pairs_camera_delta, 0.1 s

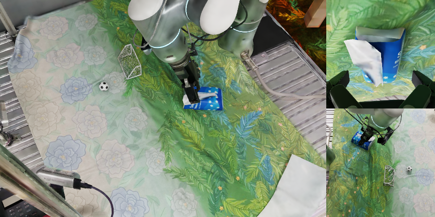R 126 -63 1096, 40 46 80, 6 -88 47, 93. Camera 1002, 3 -46 -89

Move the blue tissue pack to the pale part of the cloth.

position x=+9 y=+5 z=+14 rotation rx=+0.3 ry=+0.1 rz=-0.4
